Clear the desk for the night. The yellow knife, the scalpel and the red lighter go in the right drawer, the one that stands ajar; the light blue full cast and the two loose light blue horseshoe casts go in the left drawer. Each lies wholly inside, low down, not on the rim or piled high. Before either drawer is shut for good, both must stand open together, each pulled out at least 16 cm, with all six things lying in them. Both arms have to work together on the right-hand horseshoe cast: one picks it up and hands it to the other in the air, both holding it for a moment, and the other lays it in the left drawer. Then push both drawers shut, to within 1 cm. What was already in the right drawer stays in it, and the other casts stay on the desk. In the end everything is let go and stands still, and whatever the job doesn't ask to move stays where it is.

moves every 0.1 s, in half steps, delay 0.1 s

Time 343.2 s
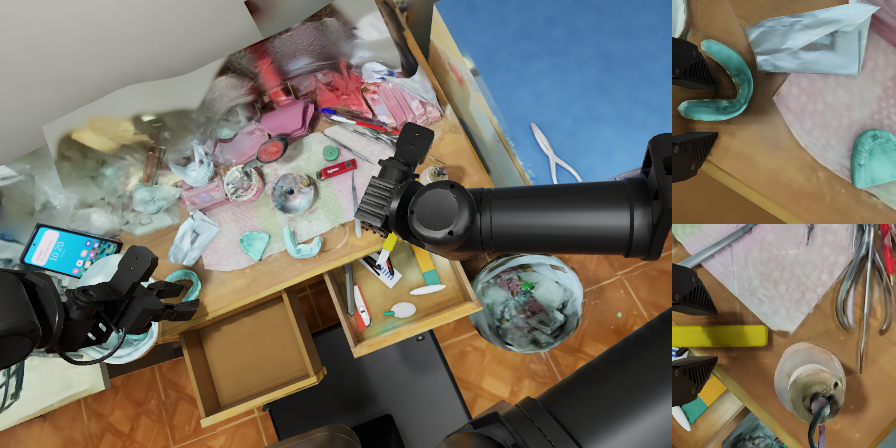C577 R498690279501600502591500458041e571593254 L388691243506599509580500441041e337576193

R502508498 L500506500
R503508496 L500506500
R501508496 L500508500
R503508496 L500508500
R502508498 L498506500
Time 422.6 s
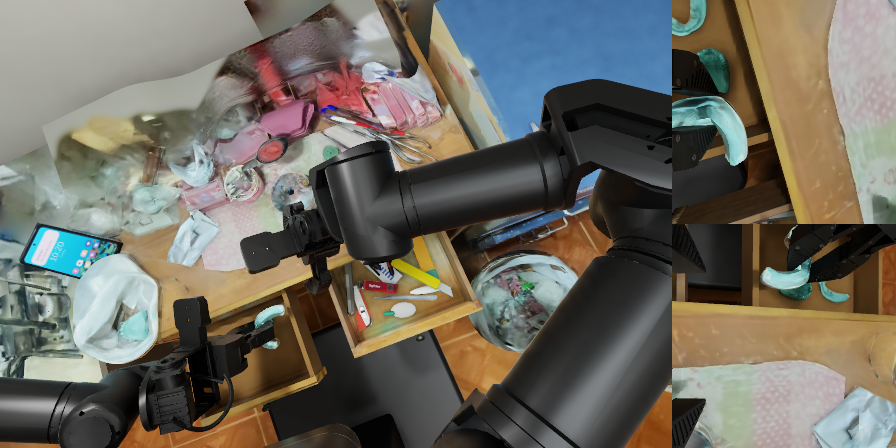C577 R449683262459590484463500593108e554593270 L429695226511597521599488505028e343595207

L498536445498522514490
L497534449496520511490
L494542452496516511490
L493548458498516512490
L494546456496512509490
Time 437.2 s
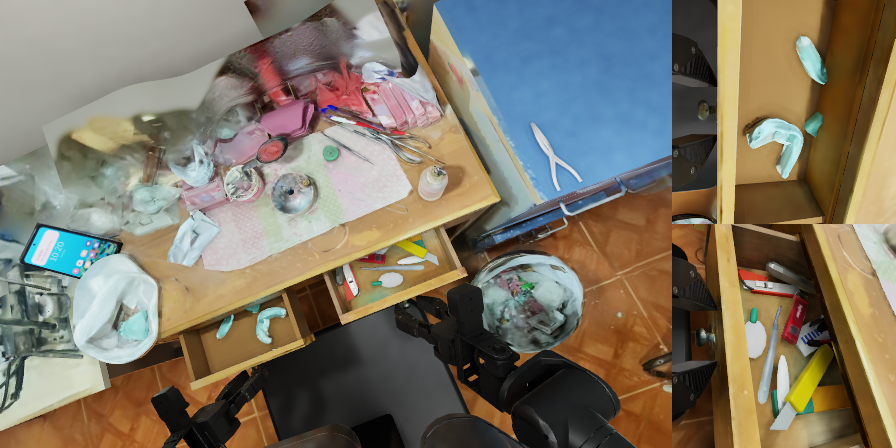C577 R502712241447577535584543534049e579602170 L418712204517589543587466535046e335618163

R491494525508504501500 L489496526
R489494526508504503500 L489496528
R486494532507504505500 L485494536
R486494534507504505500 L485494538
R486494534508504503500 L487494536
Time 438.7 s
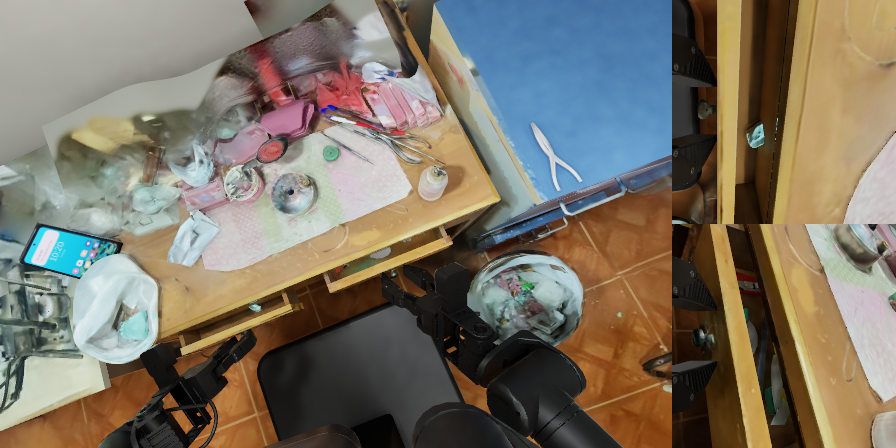C577 R495711257447569548584542533049e574615170 L412712222518589543587466535046e333611168

R492494521506502503500 L489496525
R493494519504502503500 L490496523
R494494519504504503500 L490498523
R495494517e487514492 L490498521
R495494515504502503500 L493498519
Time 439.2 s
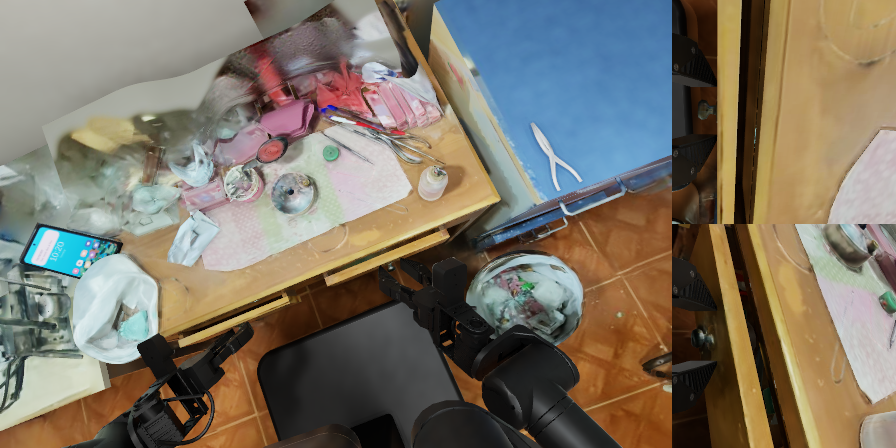C577 R494711260447568550585542533049e572618171 L410711226518589543587466535046e332610169

R495494515 L493498517
R497494518506502503500 L493498515
R497494516 L493496515
R496496511 L494496513
R496496511 L494498513
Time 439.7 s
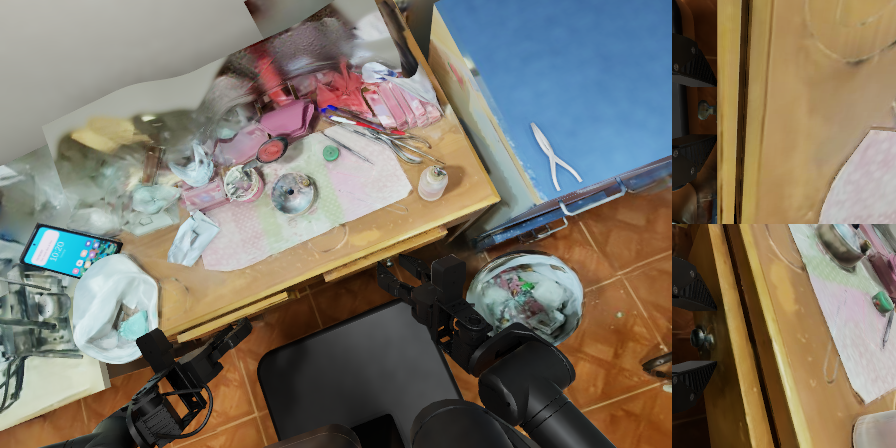C577 R493711263446566552584542534049e571620170 L409711228518589543587466534046e332610170

R496494509 L494498513
R496494509504502501500 L494498513
R496496509 L494498511
R496494509 L494498511
R496494509 L496498511
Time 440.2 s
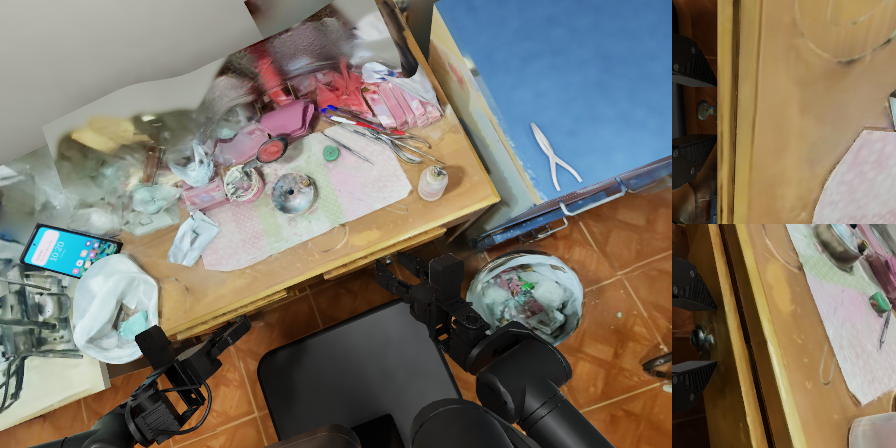C577 R493711264446566553584542534049e570621170 L409711229518588543587466534046e332609170

R496494509 L494498511
R496494509502502502500 L494498511
R496494509 L494498511
R496496509 L494498511
R496496509504502503500 L494498511
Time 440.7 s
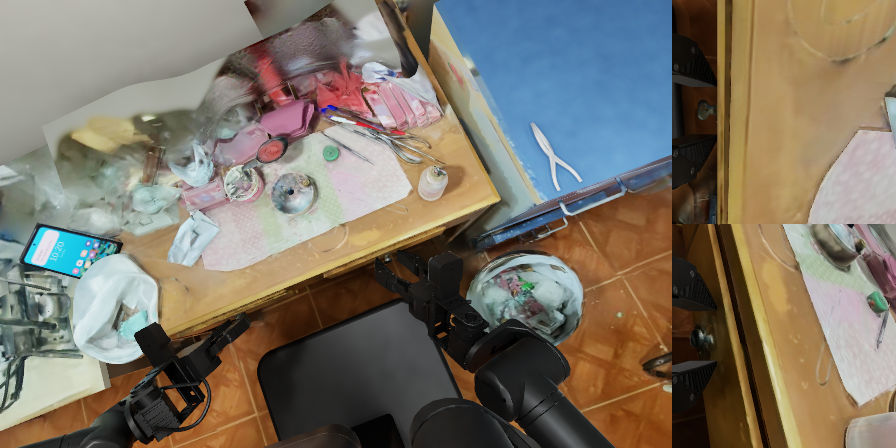C577 R492711265446565554584542534049e570621171 L408711230518588543587466534046e332609170

R496496509 L494498511
R499496508 L494498511
R499494506 L496498509
R499494504 L497498508
R499494504 L497498506
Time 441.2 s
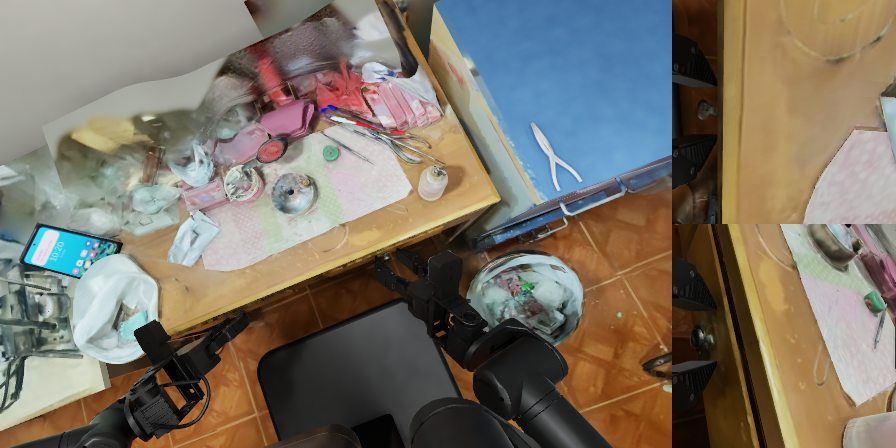C577 R492711266446564554584542533049e570622171 L408711231518588543587466534046e332609171

R499494504 L497498506
R499494504 L497498506
R499496504 L497498506
R499496504 L497498504
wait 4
R504494491 L502492490
R507486483 L506484481
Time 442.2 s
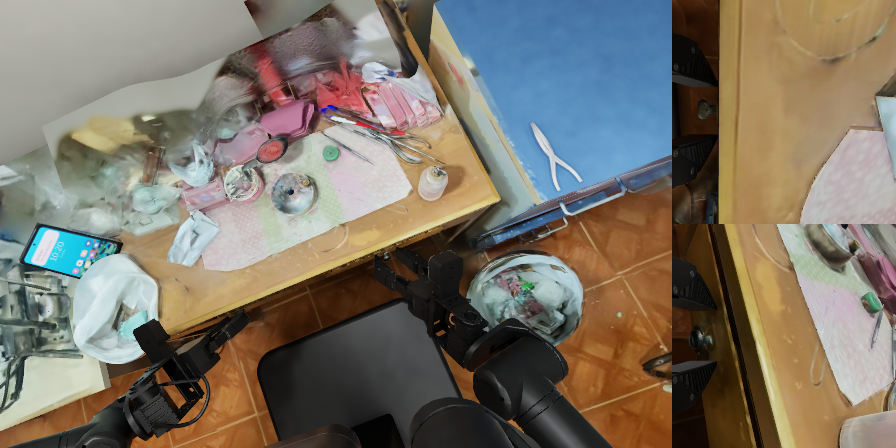C577 R492710266446563555584542533049e570621170 L407711232517588544587466534046e332609170

R509486473 L513482474
R511488472 L516486470
R511488472 L516486470
R509486475 L513482472
R508482479 L512478476
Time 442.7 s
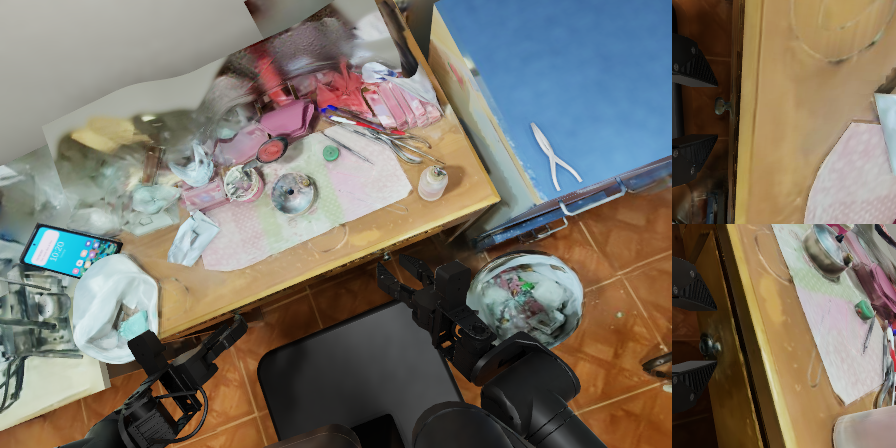C577 R494705261446563555584543533049e571615166 L409706227517588545587466535046e332607165

R507478481 L512476480
R507478481 L512476480
R507480481 L510476479
R507480481e495472481 L510474479
R504490487e495484485 L509484485
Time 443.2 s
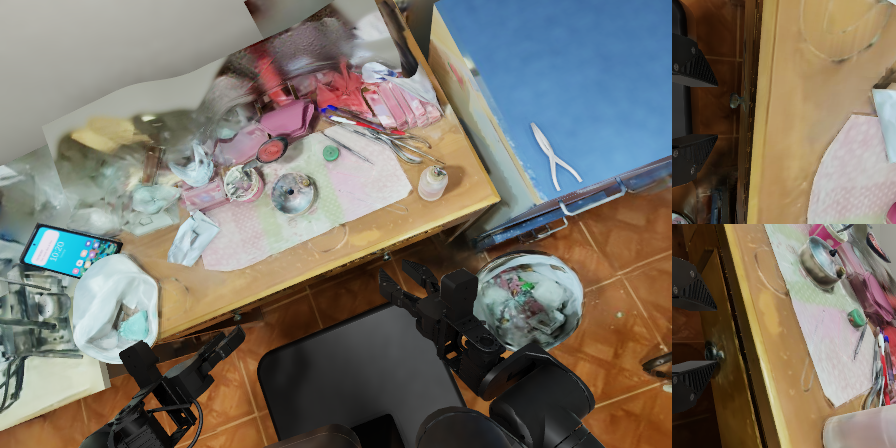C577 R495698258446563556584543534049e572609164 L410699224517588545587466535046e331605160

R504500491 L508496491
R503504492 L505502493
R501506492 L505502493
R501506494 L505502493
R501506494 L505502493
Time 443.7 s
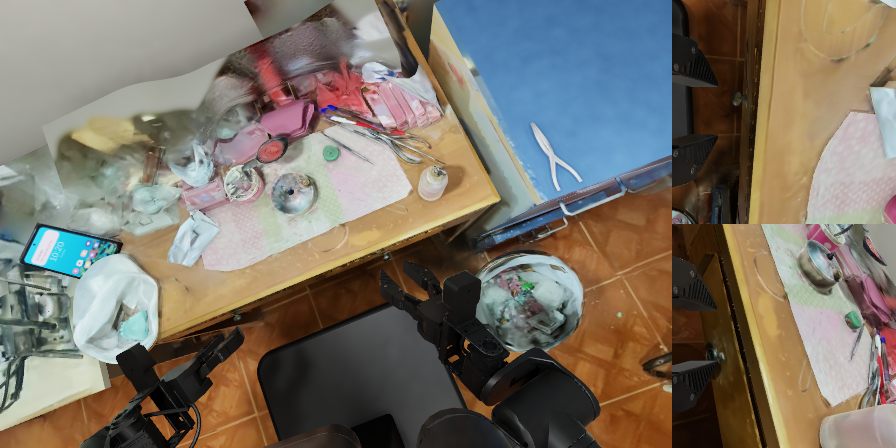C577 R495697257446563555584542534049e572607162 L410698223517588545587466535046e331605158

R501506494 L505500495
R501504496 L505500495
R501504496
hold
hold
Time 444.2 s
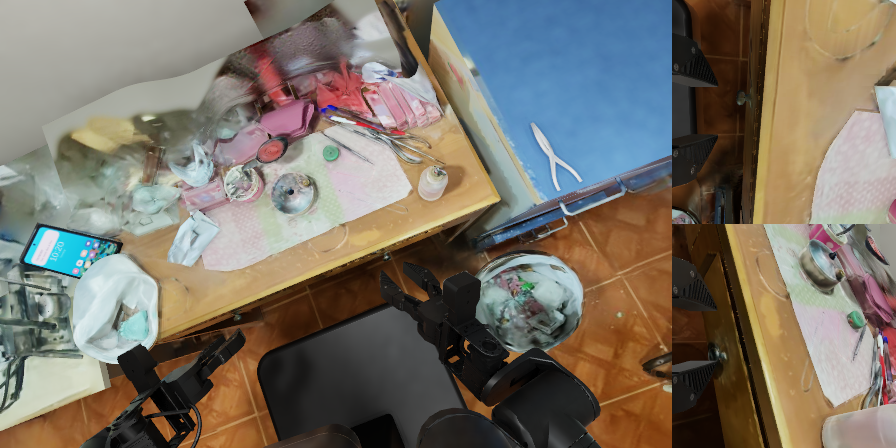C577 R495698257446564555584542533049e572607162 L411699223517588544587466534046e331605158

hold
hold
hold
hold
hold
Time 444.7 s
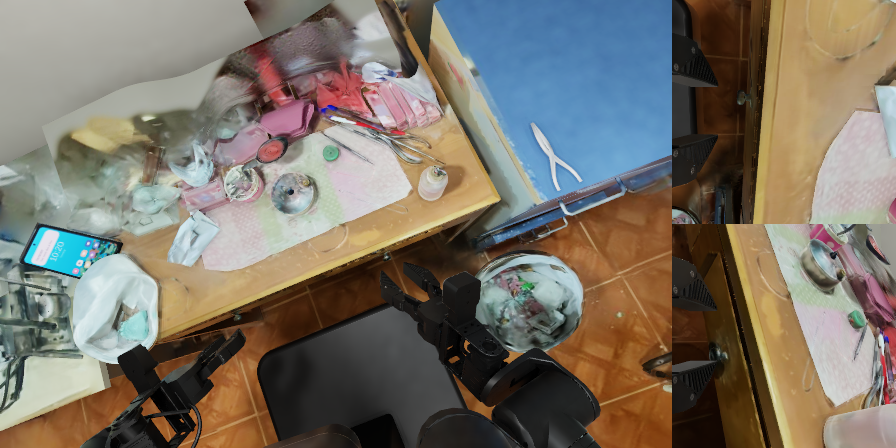C577 R495698257446564555584542533049e572607162 L411699223517588544587466534046e331605158

hold
hold
hold
hold
hold
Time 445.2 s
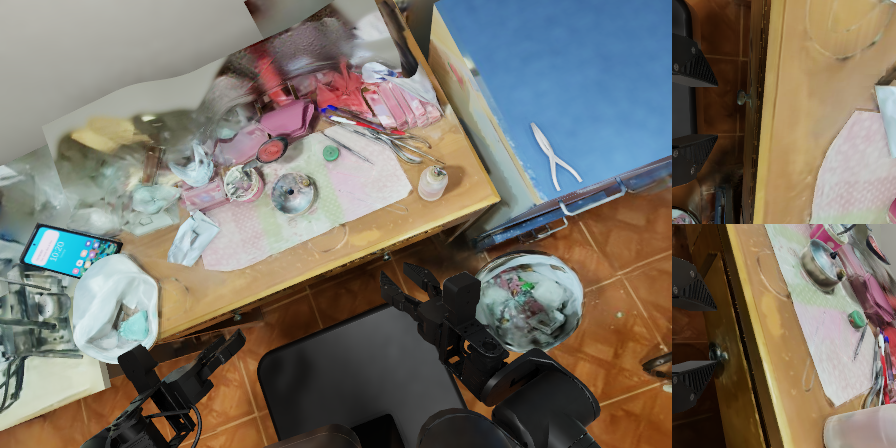C577 R495698257446564555584542533049e572607162 L411699223517588544587466534046e331605158

hold
hold
hold
hold
hold
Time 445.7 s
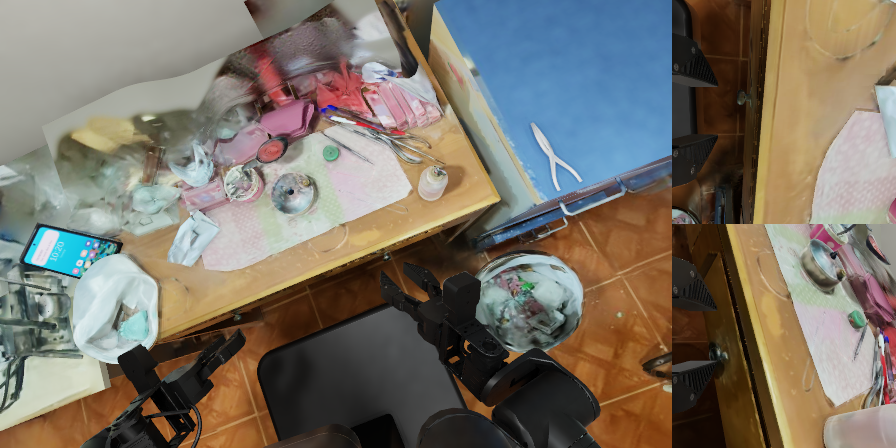C577 R495698257446564555584542533049e572607162 L411699223517588544587466534046e331605158

done
